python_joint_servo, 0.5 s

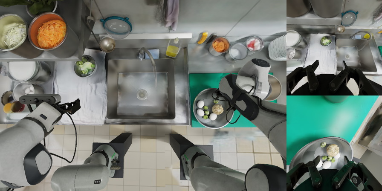R joints -5 6 -12 -136 -7 115 46, 354 -454 137, -45 0 -89, -77 -50 39, 88. L joints 4 -65 7 -162 2 126 7, 350 367 410, 50 -1 -87, 0 -100 1, 88. Camera 299 0 1018, 12 5 -99, 1 -100 -5
right.servo_j([-0.090, 0.100, -0.217, -2.366, -0.116, 2.005, 0.810])
right.gripper.move(0.088)
left.servo_j([0.065, -1.134, 0.121, -2.826, 0.038, 2.193, 0.126])
left.gripper.move(0.088)

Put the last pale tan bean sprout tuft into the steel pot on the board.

right.servo_j([-0.091, 0.126, -0.219, -2.387, -0.116, 2.047, 0.811])
